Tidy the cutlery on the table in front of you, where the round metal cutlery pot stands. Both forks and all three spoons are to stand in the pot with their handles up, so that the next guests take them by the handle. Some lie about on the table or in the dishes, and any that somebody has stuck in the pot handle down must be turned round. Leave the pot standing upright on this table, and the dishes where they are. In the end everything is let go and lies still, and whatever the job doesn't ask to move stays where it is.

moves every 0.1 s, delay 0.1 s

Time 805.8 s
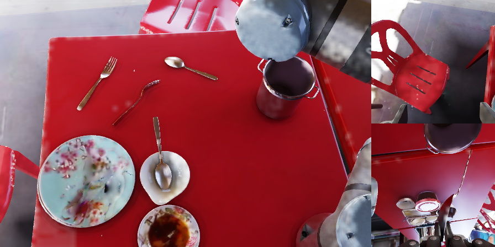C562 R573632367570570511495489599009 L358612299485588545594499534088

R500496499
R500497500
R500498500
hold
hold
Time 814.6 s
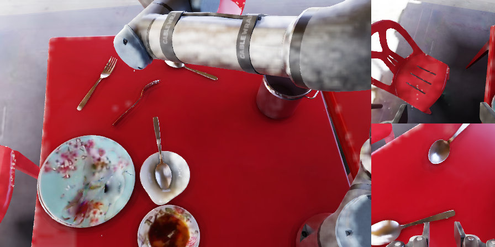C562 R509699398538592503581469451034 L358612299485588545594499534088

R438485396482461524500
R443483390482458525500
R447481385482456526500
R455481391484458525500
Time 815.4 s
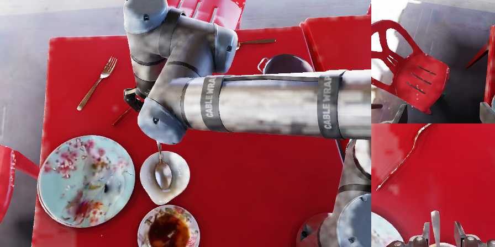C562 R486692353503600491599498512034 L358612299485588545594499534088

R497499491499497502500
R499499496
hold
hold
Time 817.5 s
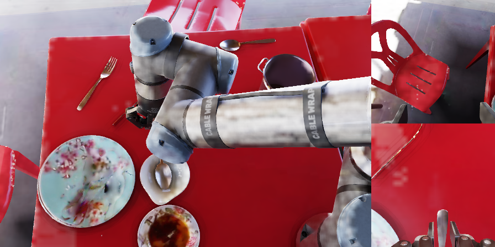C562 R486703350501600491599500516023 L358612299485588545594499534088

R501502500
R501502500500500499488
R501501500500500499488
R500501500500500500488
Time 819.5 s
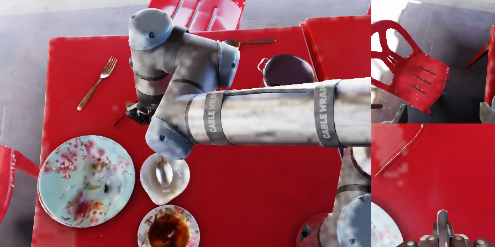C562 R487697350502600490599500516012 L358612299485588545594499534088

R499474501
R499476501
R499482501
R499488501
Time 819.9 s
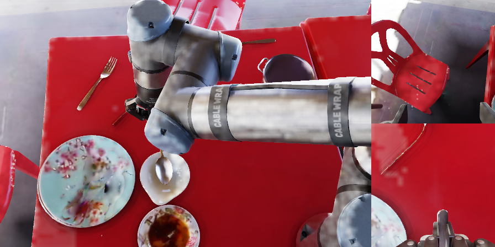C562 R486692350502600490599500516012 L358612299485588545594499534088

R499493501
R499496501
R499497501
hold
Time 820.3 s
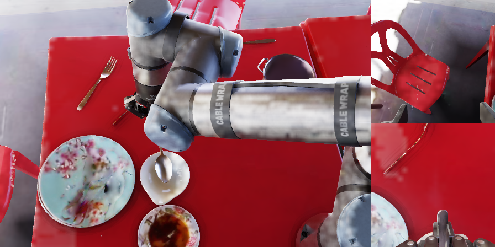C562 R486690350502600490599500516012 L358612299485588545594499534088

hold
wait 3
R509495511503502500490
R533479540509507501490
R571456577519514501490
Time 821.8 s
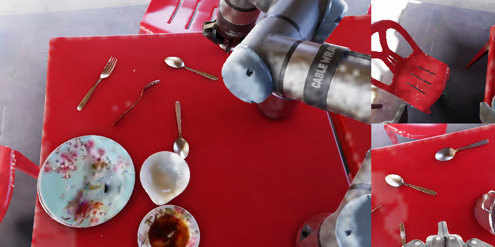C562 R533663388504596528599500485000 L358612299485588545594499534088

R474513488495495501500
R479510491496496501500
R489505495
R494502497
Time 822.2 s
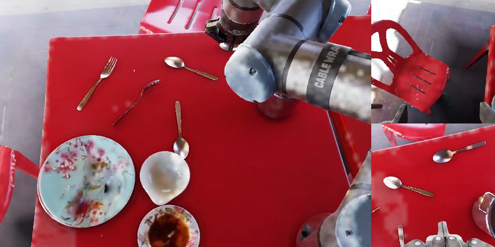C562 R527666386503597524599500488000 L358612299485588545594499534088

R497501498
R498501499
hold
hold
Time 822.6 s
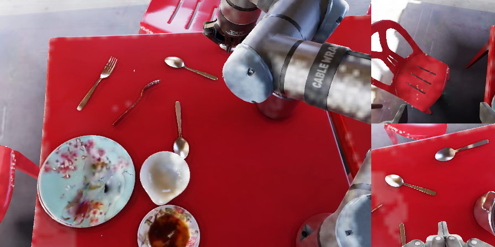C562 R527666385503597523599500489000 L358612299485588545594499534088

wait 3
R496505499498499499500
R485521494490497498500
R469543487480493497500
R454567478469490497500
R442586471460488498500
R437598465454488500500
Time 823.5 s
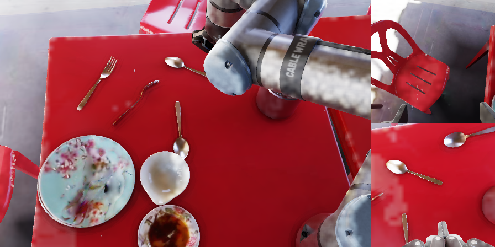C562 R518677382504600506600496496000 L358612299485588545594499534088

R438600463453490502500
R445591466457493503500
R458572473466496503500
R473548482477498502500
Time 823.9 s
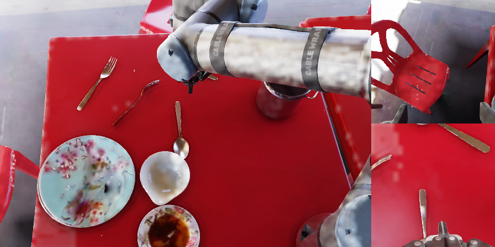C562 R504700373504595469600498506000 L358612299485588545594499534088

R485529489486499501500
R493515495493500501500
R497507498496500500500
R499503499
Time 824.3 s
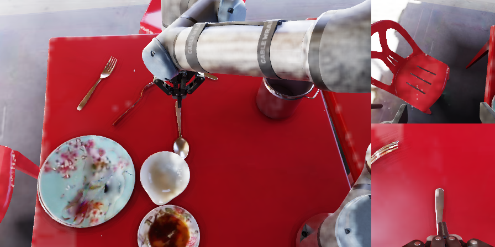C562 R500707371503591458600500507000 L358612299485588545594499534088

hold
hold
hold
hold
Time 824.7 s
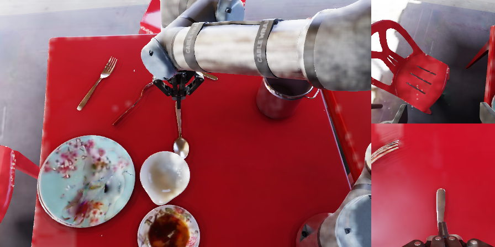C562 R500707371503590457600500507000 L358612299485588545594499534088

hold
hold
R500504500501500500523
R500507500501500500523
R500510500501501500523
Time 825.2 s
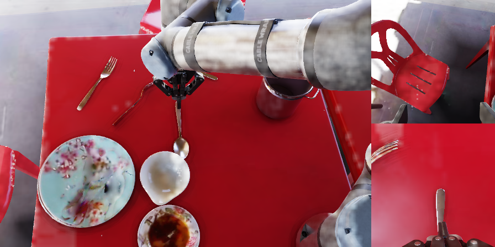C562 R500708371503590458600500507000 L358612299485588545594499534088

R500511500500501500523
R500512499500501500507
R500511499
R500511499
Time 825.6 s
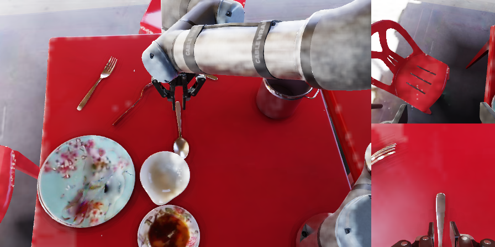C562 R500710371503591458600500506023 L358612299485588545594499534088

R500510499
R500509499
R500507499
R500507499
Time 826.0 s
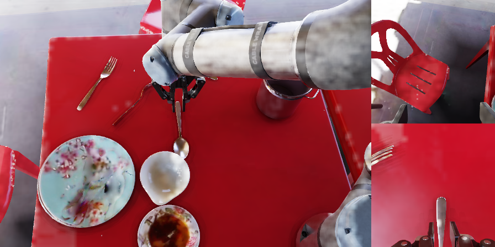C562 R500712371503591458600500506023 L358612299485588545594499534088

R500506499
R500506499
R500506499
R500505499
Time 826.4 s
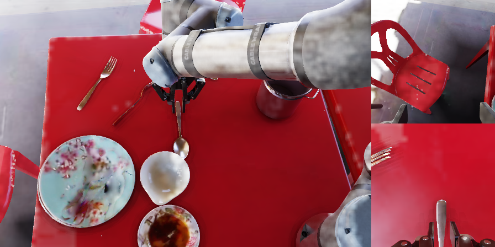C562 R500713371503591458600500506023 L358612299485588545594499534088

R500505499
R500505500
R500505500
R500505499
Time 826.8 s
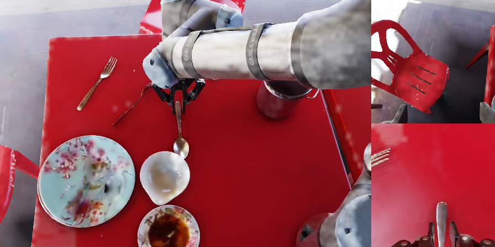C562 R500715371503591458600500506023 L358612299485588545594499534088

R500505499
R500505499
R500505499
R500505499
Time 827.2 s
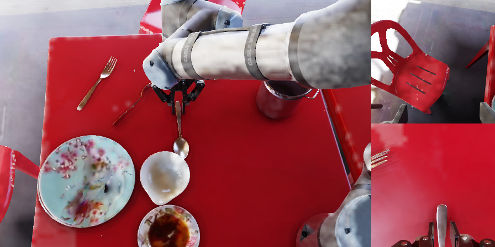C562 R500715371503591458600500506023 L358612299485588545594499534088

R500504499
R500503499
R500502499
R500502499
R500502499
R500502499
R501502499
R501502499
R501502499
R500502499
R500502499
R500502499
R500502499
R501500499
R501499499
R501499499
hold
R500499499500500500477
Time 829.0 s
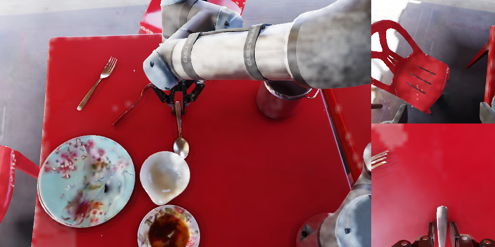C562 R500716371502591458600500505023 L358612299485588545594499534088

R500499500500500500477
R500499500500500500477
hold
R500499500500500500488
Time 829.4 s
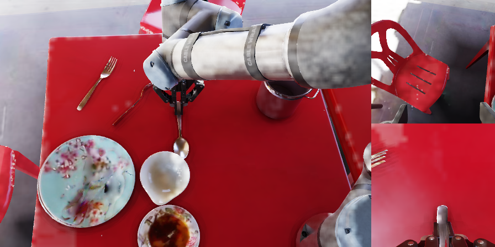C562 R500716371503591458600500505012 L358612299485588545594499534088

R500500500500500500488
R500500500500500500488
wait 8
R501494501
R502489503
R503483504
R504479505
R505477506
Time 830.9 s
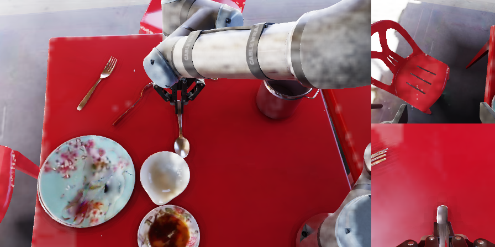C562 R500713371503591458600500505012 L358612299485588545594499534088

R504480505
R503485504
R502490503
R501494502
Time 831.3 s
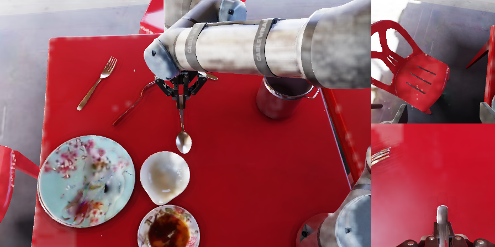C562 R501709372503591458600500505012 L358612299485588545594499534088

R500497501
hold
hold
hold
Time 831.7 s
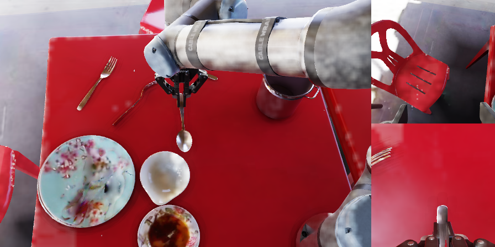C562 R501708372503591458600500505012 L358612299485588545594499534088

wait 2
R508493508502501500490
R529473531508505501490
R564444560517511500490
R606411585527519499490
R595421573524517499490
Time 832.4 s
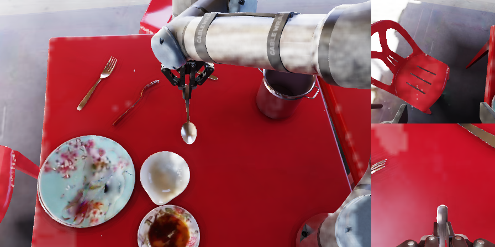C562 R510700382500594466600500500012 L358612299485588545594499534088

R575440553518513499490
R599425553522517497490
R577443538516513498490
R616418543523519495490
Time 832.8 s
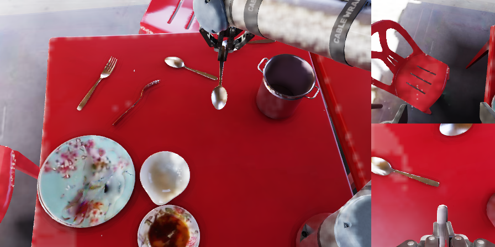C562 R532682397498599484599500486012 L358612299485588545594499534088

R593435531518515496490
R619420528522519494490
R591439518517515495490
R601434512518517494490
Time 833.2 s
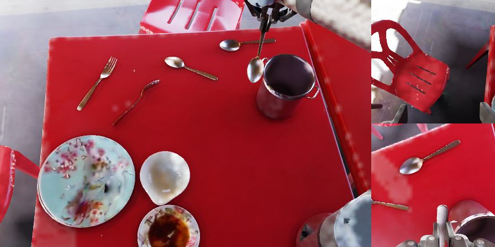C562 R557664405500600501596500473012 L358612299485588545594499534088

R587444505515515495490
R565459502511511496490
R543473499507507497490
R523486499504504498490
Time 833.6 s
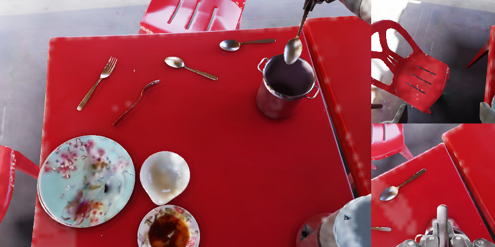C562 R576652407505599513593500462012 L358612299485588545594499534088

R512494499
R505498499
R503500499
hold
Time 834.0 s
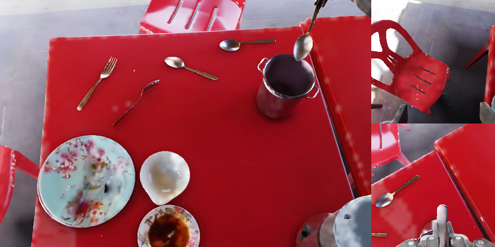C562 R578650407506599514592500461012 L358612299485588545594499534088

hold
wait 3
R498505497503500499490
R496509494507500497490
R495513491511500496490
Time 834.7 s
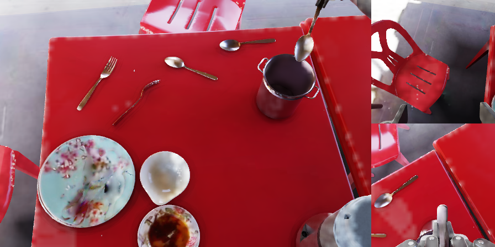C562 R579651406507599515592500460012 L358612299485588545594499534088

R495513491511499496490
R495514490512499495490
R494515489513499495490
R494516488513500494490
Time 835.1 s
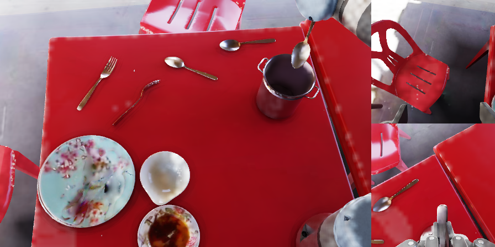C562 R578654404511596525592500461012 L358612299485588545594499534088

R494516488513500495490
R494516487513500495490
R494516487513500495490
R494517487513500495490
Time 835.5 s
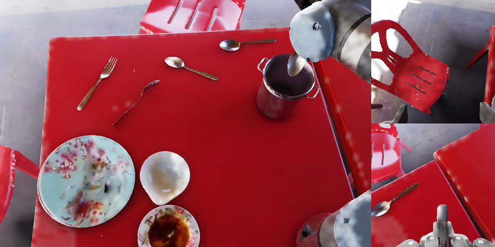C562 R576658401515592535592500461012 L358612299485588545594499534088

R494517487513500495490
R495513490510500496490
R495513489510500496490
R495514489510500496490
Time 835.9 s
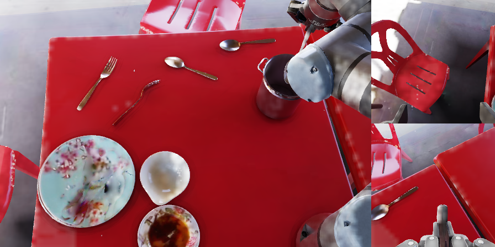C562 R575662398519588544592500460012 L358612299485588545594499534088

R494515488511500495490
R494517487511500495490
R494515489510500496490
R494515489510499496490
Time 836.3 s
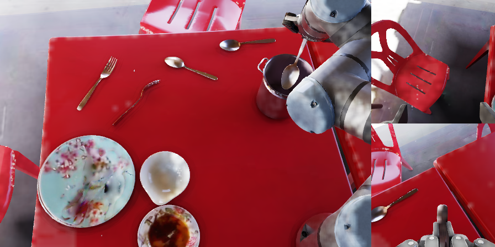C562 R574666395522583551592500460012 L358612299485588545594499534088

R494515488510499496490
R494516487510499496490
R494517487511500495490
R494516488510500496490
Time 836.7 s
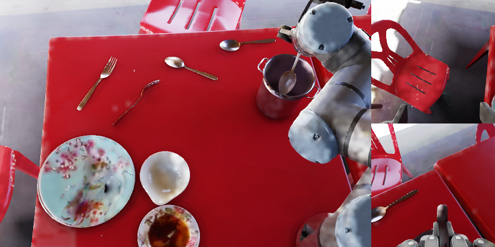C562 R573670392525578558592500461012 L358612299485588545594499534088

R494517488510500496490
R494517487510500496490
R494517487510500496490
R494517487510500496490
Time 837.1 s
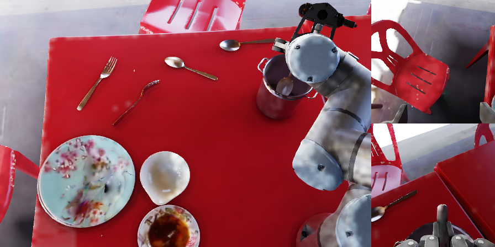C562 R571674389528572564592500460012 L358612299485588545594499534088

R495515488509500496490
R495514489509499496490
R495513490508499496490
R496511492507499497490
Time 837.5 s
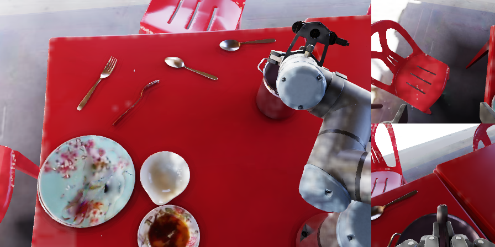C562 R570677386530566569592500460012 L358612299485588545594499534088

R496509494505500498522
R497506496504500499522
R498504498502500499522
R499502499501500499522
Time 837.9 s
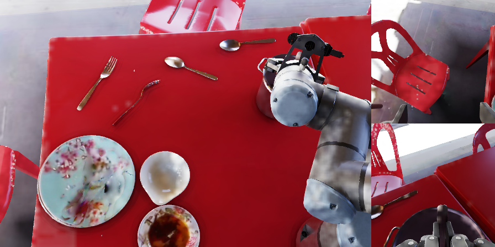C562 R569679385531562572592500460023 L358612299485588545594499534088

R499495498501500500511
R498489497
R497483496
R496478495
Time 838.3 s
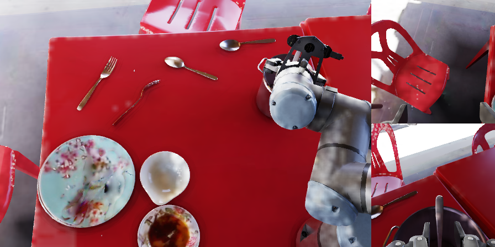C562 R569678384531562572592500460034 L358612299485588545594499534088

R496476495
R497478495
R498484497
R498489498
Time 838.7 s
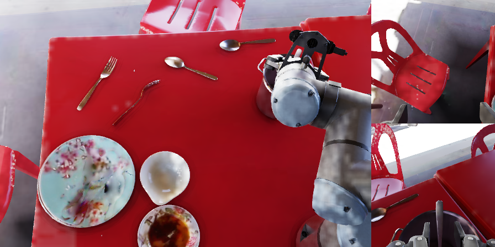C562 R569673383531562572592500460034 L358612299485588545594499534088

R499494499
R499497499
R499498500
R499499500
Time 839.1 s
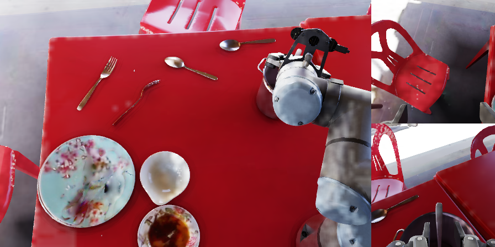C562 R569672383531562572592500460034 L358612299485588545594499534088

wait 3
R495499500
R483498500498500501500
R464496500495502503500
R440496500492503505500
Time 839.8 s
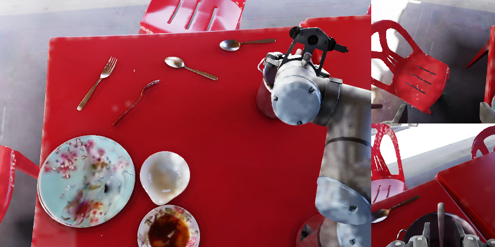C562 R566671383530562572592501460034 L358612299485588545594499534088

R415498499489505508500
R391504498487506510500
R369513495485508511500
R394514495488507508500
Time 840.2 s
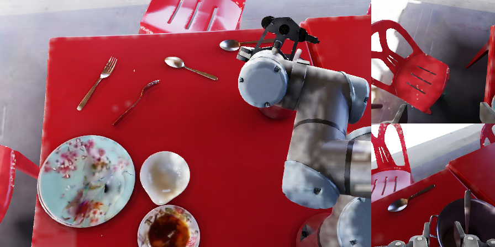C562 R545671383529571565590503457034 L358612299485588545594499534088

R382524491487508508500
R373536486486509508500
R398532488489507507500
R386544483488509507500
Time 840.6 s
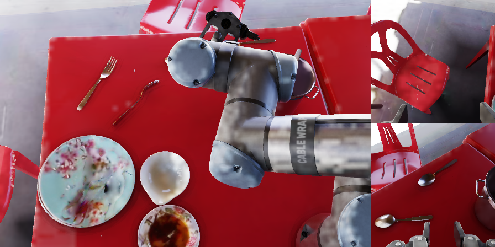C562 R516676381527579555587504450034 L358612299485588545594499534088

R381556479487510507500
R405547482490508505500
R400557478489509505500
R403563475489509504500
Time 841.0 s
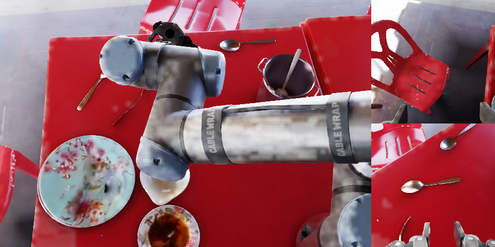C562 R491687376526585545583504444034 L358612299485588545594499534088

R406567473489509504500
R416565474490508503500
R436553478492506502500
R458537485495504501500
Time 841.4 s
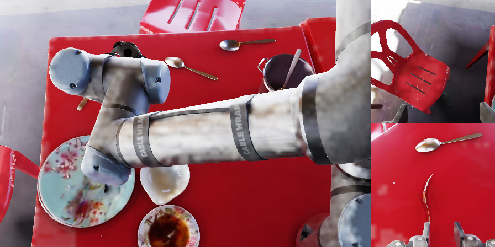C562 R469702371526590536579501438034 L358612299485588545594499534088

R476523491497503500500
R488513495
R495507498
R498504499
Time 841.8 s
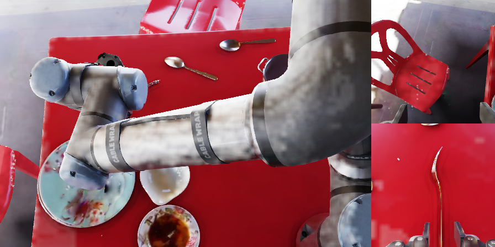C562 R463707368527591533577500436034 L358612299485588545594499534088

R500503499
hold
hold
hold
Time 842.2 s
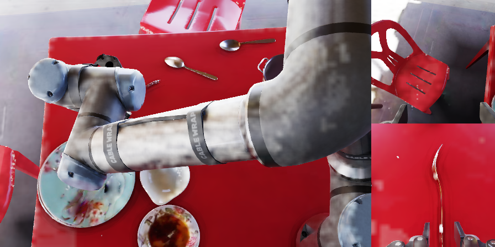C562 R463708368527591532577500436034 L358612299485588545594499534088

hold
hold
R501505500500500500486
R501511500500501500486
R501515500500501501486
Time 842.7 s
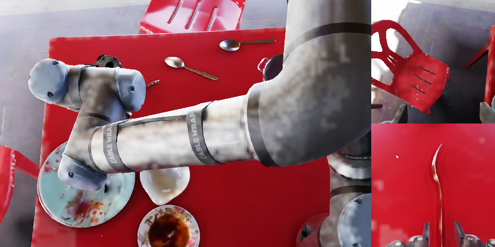C562 R463708368527591532577500436033 L358612299485588545594499534088

R501518500
R501515500
R501514500
R500514500
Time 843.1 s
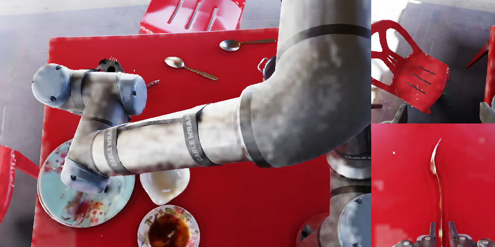C562 R463712368527591532576500436020 L358612299485588545594499534088

R500511501
R500509501
R500506501500501500480
R500504501500501500480
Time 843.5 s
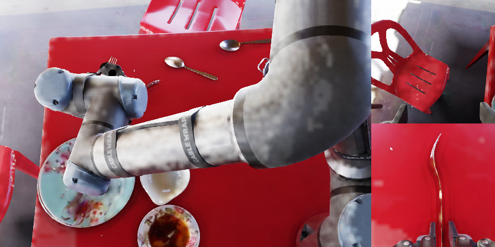C562 R463715368527591532576500435020 L358612299485588545594499534088

R500502501500501500480
hold
hold
hold
